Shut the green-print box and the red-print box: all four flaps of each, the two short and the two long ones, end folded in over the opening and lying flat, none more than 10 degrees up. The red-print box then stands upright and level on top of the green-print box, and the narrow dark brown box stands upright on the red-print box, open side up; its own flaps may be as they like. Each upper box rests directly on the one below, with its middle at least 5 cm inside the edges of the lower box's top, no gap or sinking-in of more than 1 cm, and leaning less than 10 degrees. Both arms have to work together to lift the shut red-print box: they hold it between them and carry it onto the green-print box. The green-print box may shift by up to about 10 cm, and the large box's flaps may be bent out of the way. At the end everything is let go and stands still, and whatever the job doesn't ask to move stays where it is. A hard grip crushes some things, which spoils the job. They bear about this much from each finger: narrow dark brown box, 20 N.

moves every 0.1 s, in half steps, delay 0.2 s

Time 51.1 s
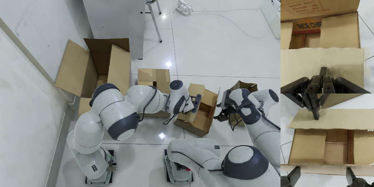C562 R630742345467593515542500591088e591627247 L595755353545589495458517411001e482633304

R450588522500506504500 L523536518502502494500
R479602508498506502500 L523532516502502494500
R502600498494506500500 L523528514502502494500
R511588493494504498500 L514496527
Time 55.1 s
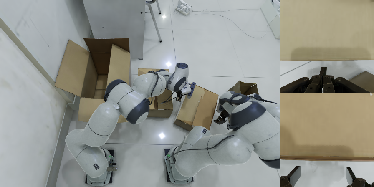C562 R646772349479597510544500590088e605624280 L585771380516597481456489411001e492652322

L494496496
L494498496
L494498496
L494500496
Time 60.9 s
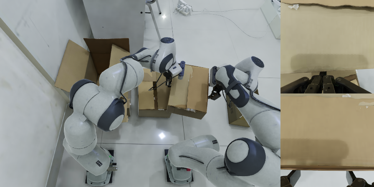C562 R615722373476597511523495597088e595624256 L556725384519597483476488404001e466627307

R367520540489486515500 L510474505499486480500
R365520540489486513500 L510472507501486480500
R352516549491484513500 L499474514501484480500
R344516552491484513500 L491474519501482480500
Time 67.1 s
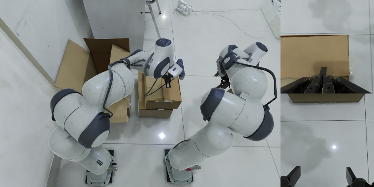C562 R638725392482598506506495600088e584621297 L553712376522597494499494400001e458621293

R545516485492500503500 L606502526510500497500
R549518484492500503500 L610506526510500497500
R553518482492500503500 L612506526512500499500
R562518481492500501500e497524568 L622506527514500499500
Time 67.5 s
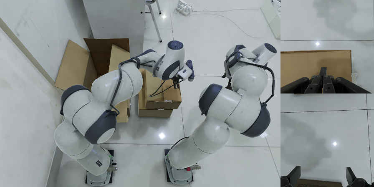C562 R650725389485599506509495600088e583621301 L565712377521598499498499400001e463623297

R547518485492500503500e500522560 L609506524510500497500
R547520485494500504500 L613510522508500497500
R549522488494500506500 L614514525508498497500
R557522484494500506500 L622514525510498497500
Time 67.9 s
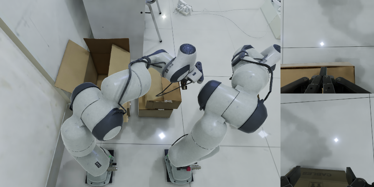C562 R661724384488599505511497599088e584623305 L577713377520598505497505400001e469626301

R543524491494500506500 L611514522508498497500
R547526491494498506500 L607530518504500496500
R551528494494498506500 L603548518
R559530490494500506500 L603562518
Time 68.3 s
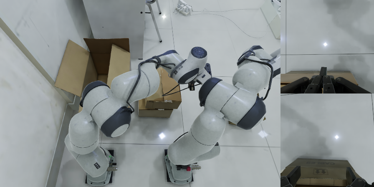C562 R673723380491599504514497599088e586625309 L588715377519598509497510401001e476630305

R544530495496498506500 L587552519
R548532496496498506500 L581564518
R550532496495498508500 L573574517
R561532494495498508500 L569584515
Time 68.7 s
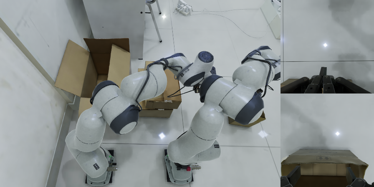C562 R684722376493600503516498599088e588627314 L597722377519598509496510401001e483636309

R546532499495498508500e544540549 L561572513
R552536500497496508500e553544546 L557578512
R554538504497496510500 L555582512
R562536499497496510500 L555590512502496496500
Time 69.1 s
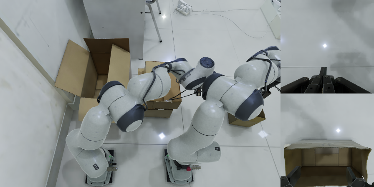C562 R695722372496600503518498598088e593631318 L603732377519598508496509401001e488641312

R548538502497496512500 L549576514
R552546506497494512500 L547582514
R555554510499492512500e575564538 L545586515
R563560511499492512500e586572532 L543596515504498496500
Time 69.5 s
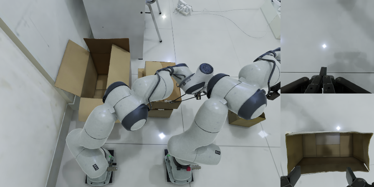C562 R706721369497600502520498598088e599635321 L606744376519598508496509400001e492646315

R549560514499494514500 L541580515504498496500
R547572510499494514500 L537586515
R547586512499492514500 L535590515504496496500
R547596516501492514500 L533594514504496496500
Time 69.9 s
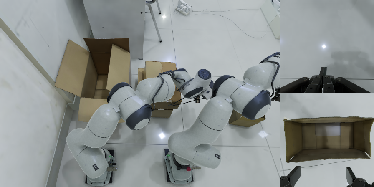C562 R717722367498600502520499598088e608640323 L609755376520598508496509400001e495651317

R535594519501492516500e575576518 L531582514504496498500
R531594518501492516500e573574510 L529558516
R523588520501492516500 L529532518504498498500
R517582513501492514500 L527514520506498496500
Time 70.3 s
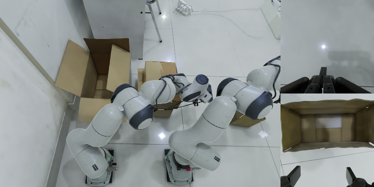C562 R727728366498600501520499598088e616647324 L610767375520598507496508400001e498656319

R509576509499492514500 L525506520506498496500
R501574512499492514500 L523508518506498496500
R495572514499492516500 L521510516
R491572515501492516500e538544499 L519512511
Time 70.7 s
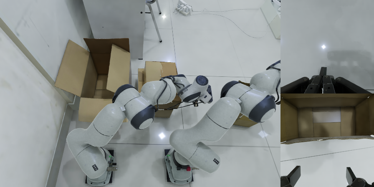C562 R733732365498600502520499598088e622652323 L611768376520598508496509400001e499658319

R491570515501492516500e538542495 L516512507
R491570511501494516500 L510510505
R491568507499496514500 L504504504
R487566507497496514500 L500500504
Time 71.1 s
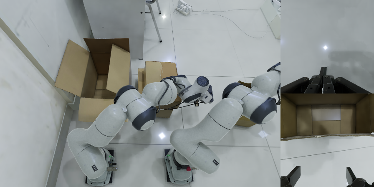C562 R735734366497600502518498598088e626655323 L613769377521597510497511401001e501660319

R481564509497496514500 L496496502
R475562510497496514500 L496494500
R473560510497496514500 L494496498
R471560508497496514500 L494496498
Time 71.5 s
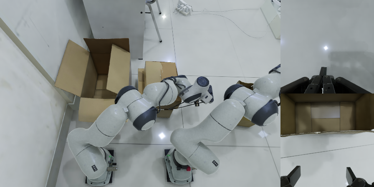C562 R738735366498600503518497598088e628657322 L614770378521597510497511401001e501661319

R471560508497496514500 L494496498
R477554506497496512500 L494496498
R486538505497496508500 L494496498
R496516504 L494496498
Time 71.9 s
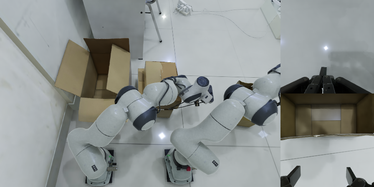C562 R735739366494600502518499598088e628658322 L614770378521597510497511401001e501661319

L494496498
R500488502 L494498498
R500488502 L494498498
R498494502 L494500498
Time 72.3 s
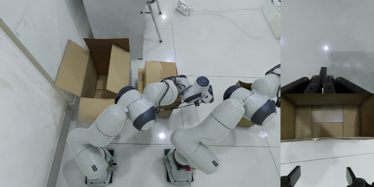C562 R734744367492600500517502599088e630661323 L614770378521597511497511401001e501661319

R494498502 L494500496
R494500502 L494502496
R494500502 L496500496
R494500502 L498500496
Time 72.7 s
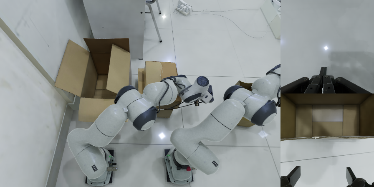C562 R735743366492600500516501599088e630661323 L613769378521597511497511401001e501660319

R494500502
R494500502
R494500500
R494500500
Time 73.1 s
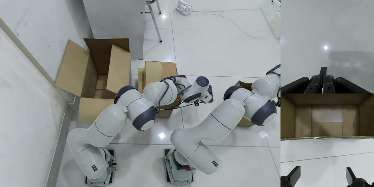C562 R735743367492600501516501599088e630661323 L613769378521597510497511401001e501660319

R496500500
hold
hold
hold
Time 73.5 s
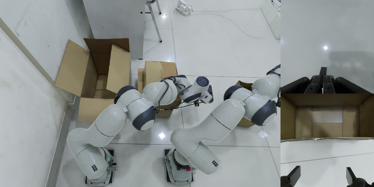C562 R734743366491600501516500599088e630661323 L613769378521597510497511401001e501660319

hold
hold
R504500500
R504500500
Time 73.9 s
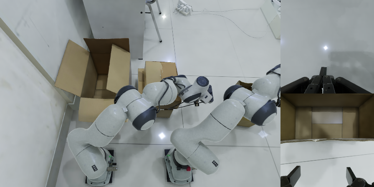C562 R734743367491600501516500599088e629660323 L613769378521597510497511401001e501660319

R504500498
R504530500502502502500
R502560500502502506500
R500584500501502510500
R502604500501500510500
R504612502501500510500
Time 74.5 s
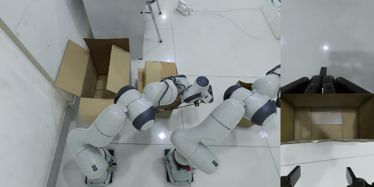C562 R733745367489599502517500599088e630661323 L613769378521597510497511401001e501660319

R506608502503498510500e543562487
R491600507503498510500e533544486
R479590508503498508500
R480568501500498506500
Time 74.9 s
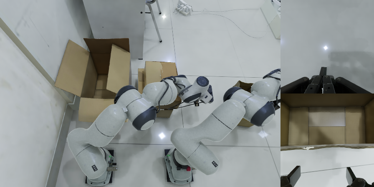C562 R730761367483598503517500598088e632667324 L613769378521597510497511401001e501660319

R464542497
R450522500
R430506503496494504500
R409494507495492508500e469432490
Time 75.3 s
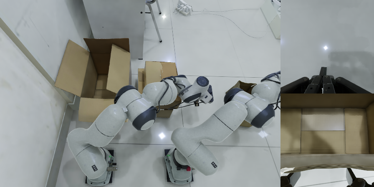C562 R726772369479598506518498598088e634668323 L613769378521597510497511401001e501660319

R420488502497492508500e477440482
R416488502497492510500
R416490498497494512500
R434494491495496508500
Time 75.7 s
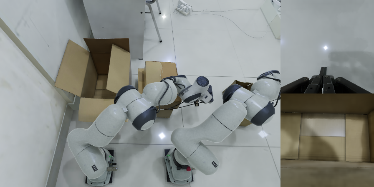C562 R714773373475597505514498599088e630662324 L613769378521597510497511401001e501660319

R430496493495494508500
R422496494495492510500e484458477
R434496493495492508500e490464475
R428494495496492506500
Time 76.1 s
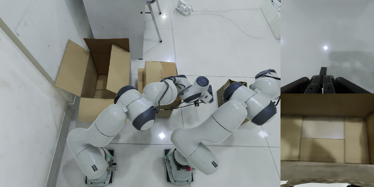C562 R703772374469595506512498599088e627657323 L613769378521597510497511401001e501660319

R426492494496494506500
R441492490496498504500
R432492491494496502500
R428494491494494498500
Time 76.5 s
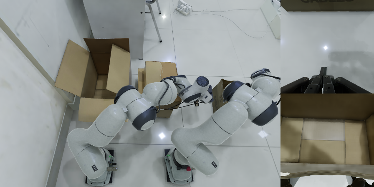C562 R691772376464593505507498600088e624652321 L613769378521597510497511401001e501660319

R438494491494496498500e478460474
R430494491492494495500e472456472
R425492490494496496500
R441492488494498496500
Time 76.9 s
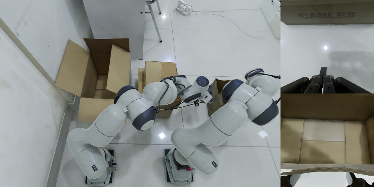C562 R681772377462593504504497600088e620647320 L613769378521597510497511401001e501660319

R443490486494500496500
R451490484494502496500
R455492487494502496500
R465492487494502496500
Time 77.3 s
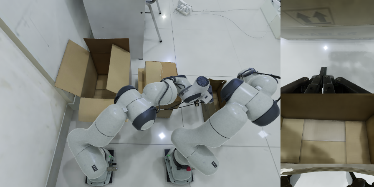C562 R669772378462592503502497600088e616642317 L613769378521597510497511401001e501660319

R471492490494502496500
R479492492494502496500
R484492495494504496500e495486482
R488492497494504496500e497488482
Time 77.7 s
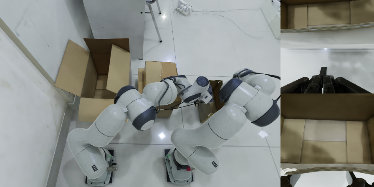C562 R662772377462592503502498600088e613638316 L613769378521597510497511401001e501660319

R490492495494504496500
R494492494496502496500
R497492492496502494500
R501492492496502494500
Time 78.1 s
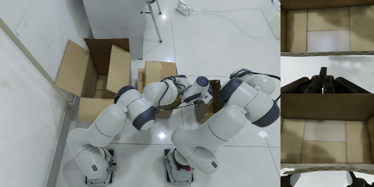C562 R658772378462592502502498600088e611637315 L613769378521597510497511401001e501660319

R505492492494502496500
R511492493494502496500
R515492493494502496500
R517492493494502496500
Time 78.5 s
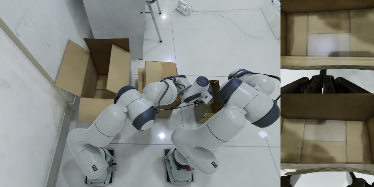C562 R656772377462593503502498600088e610636314 L613769378521597510497511401001e501660319

R517492493494502496500
R514492495
R512492499
R508496501
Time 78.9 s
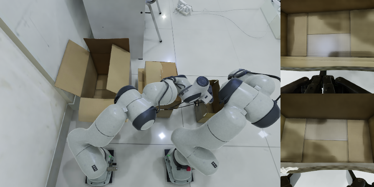C562 R656772377463593501502500600088e610636313 L613769378521597510497511401001e501660319

R506498502
hold
hold
hold
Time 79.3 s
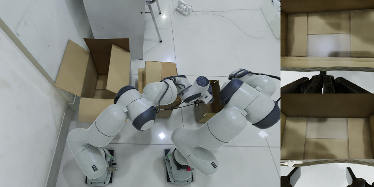C562 R658771376464593501503500600088e610635313 L613769378521597510497511401001e501660319

hold
hold
hold
hold
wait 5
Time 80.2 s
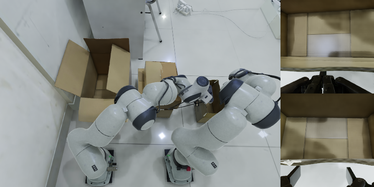C562 R658771376464593501503500600088e611636313 L613769378521597510497511401001e501660319

hold
hold
hold
L514500501
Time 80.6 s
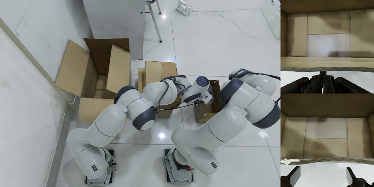C562 R658771377464593501503500600088e611636313 L613769378521597510497511401001e501660319

R502500498 L526500502
R492500499 L536500503
R482500499 L540502501
R472498500500500504500 L542502499500500496500
R462498499501500508500 L544498497501500492500
R454498499501502510500 L544496495499500490500
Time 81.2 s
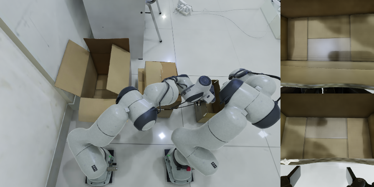C562 R657771377464593501502500600088e611636313 L617769378521597510497511401001e502663319

R444496500501502514500 L553490494499500486500
R444496500501502514500 L551490494499500486500
R444496502501502514500 L551490494499500484500
R442490502501502514500 L549484494501500486500
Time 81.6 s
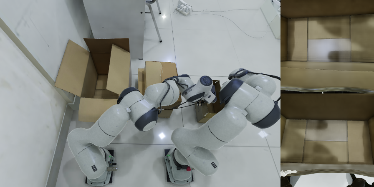C562 R657771377463593500502501600088e611636313 L618769378521597509497510401001e503665319

R442484502501502514500 L549476494501500486500
R442460502501502514500 L549454494501500486500
R442438502501502514500 L549430494501500486500
R438400501501502514500 L545390491499500486500
R434370499501500514500 L541356489499500486500
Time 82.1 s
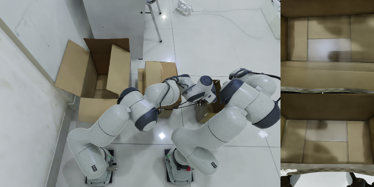C562 R658770377463593500503501600088e610635313 L619768378521597510497510401001e503664319

R428350497501500512500 L535332489499500486500
R428386495501500512500 L533362484499500486500
R424388492499500512500 L529364484499500486500
R420392492499500512500 L527366482499500484500
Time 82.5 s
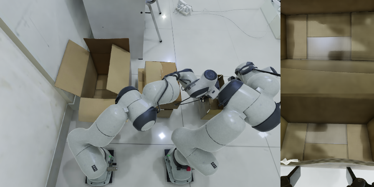C562 R658753378462593502503499600088e606631308 L619754379521597510497511401001e501660318

R418380494497500512500 L525354484497502484500
R416366498497498512500 L521340486497502484500
R412358499497498510500 L517332485497500484500
R404360501497496510500 L509332487497500484500
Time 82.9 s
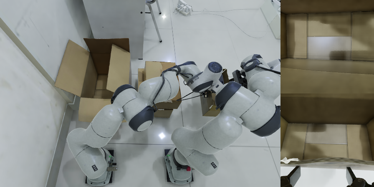C562 R656737378462592503504499600088e600626303 L617737380520597511497512401001e497653316

R396364502497496510500 L503338488495500482500
R385372505497496510500 L493344489495502482500
R377378507497494510500 L485350491495502482500
R369382510499494510500 L476356494495502482500
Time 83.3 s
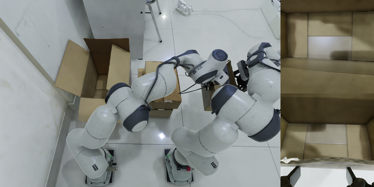C562 R650715379462592503505499600088e593623298 L611716381520597512498513401001e492646314

R363384512499494510500 L470358494495500482500
R383420507499494512500 L491396489495500482500
R404454503499494514500 L513432485495502482500
R424484498501494514500 L534468480495502482500
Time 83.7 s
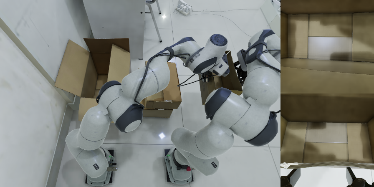C562 R641697381463593502505500600088e587620294 L602697383520597511498512401001e486639312

R434500497501494516500 L546488479495502482500
R436502497501494516500 L548494479495502484500
R438502497501494516500 L548492479495502482500
R438502499501494514500 L548490481495502482500
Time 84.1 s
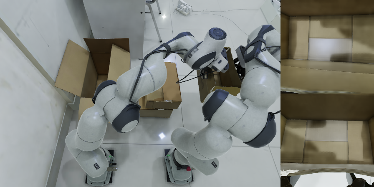C562 R638693381464593501504500600088e584620293 L599692384520597512498512401001e483637311

R438500499501496514500 L548490481495502482500
R409500505501494514500 L519490487495502482500
R379500511501494514500 L490490493495500482500
R369500514501494514500 L478488494497500482500
R350498517503494514500 L460484497499498482500
R341496514505494514500 L452480496499498480500
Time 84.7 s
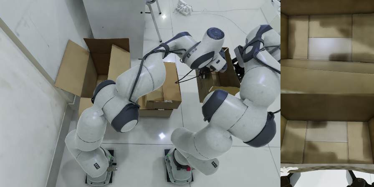C562 R635694382463593500504501600088e584620293 L596693384519598510498511401001e482636310

R351496511505494514500 L460480493499498480500
R347498511505496512500 L456480495501498480500
R343500512507496513500 L454482497501498480500
R351502513507496513500 L460484497501498480500
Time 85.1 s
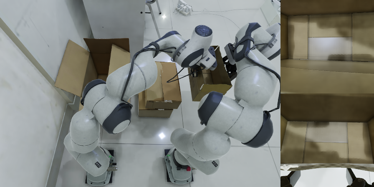C562 R623694385463593498502503600088e580619291 L584693387519598509499510400001e474630307

R345502512507498513500 L454484499501498480500
R342502514505498512500 L452484500502498478500
R349500513505498512500 L460482499502498478500
R346500515505498512500 L456482501502496478500
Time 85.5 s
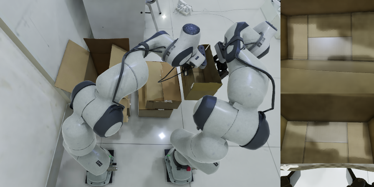C562 R610694388463593498500503600088e576618289 L571693389518598509499510400001e467626303

R344500514507498513500 L454482501501496480500
R351502513507498513500 L462482501503496480500
R349502513507498513500 L458482501503496480500
R347502513505498512500 L456482501504496478500
